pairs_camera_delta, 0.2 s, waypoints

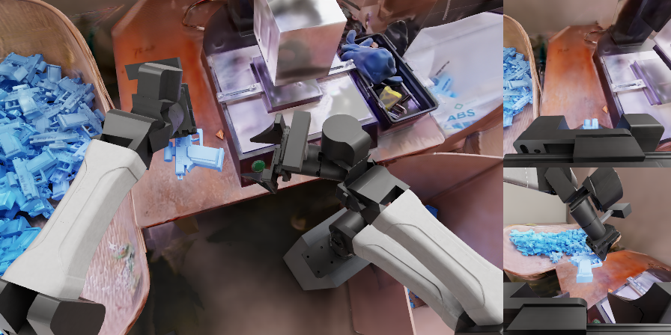R -1 -19 597, -94 -15 30, 23 -94 24, 74. L -157 -96 655, -5 -38 92, 99 -15 0, 29. Camera 1186, 1 -40 -91

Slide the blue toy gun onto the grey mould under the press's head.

L: position x=+5 y=-8 z=-2 rotation rx=+2.0 ry=+1.7 rz=+1.4 grip=-29
